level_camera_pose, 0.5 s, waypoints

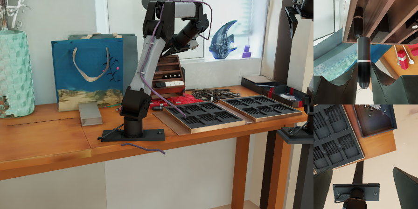R 575 139 1310, -2 87 48, 100 1 2, 87. L 26 232 1416, -56 67 48, 47 74 -48, 17. Camera 444, 0 31 95, 100 0 0
R644535578498587548600501502087 L506558604444567548547574452017

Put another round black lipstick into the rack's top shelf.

R644535578498587549600501502087 L506559606442566548545575451002
